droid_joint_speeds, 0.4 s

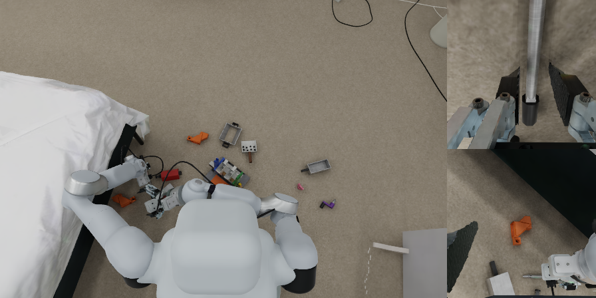R joints -28 83 -44 106 -14 -32 -42, 207 332 349, -7 82 -56, 85 34 39, 100. L joints -4 -42 93 -65 44 -7 22, 453 438 16, 25 12 -96, -41 91 1, 28. Camera 43 -14 1495, 34 0 -94, 1 -100 0

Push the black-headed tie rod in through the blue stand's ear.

[0.00, 0.00, 0.00, 0.00, 0.00, 0.00, 0.00, 0.00, 0.00, 0.00, 0.00, 0.00, 0.00, 0.00, 0.01, 1.00]
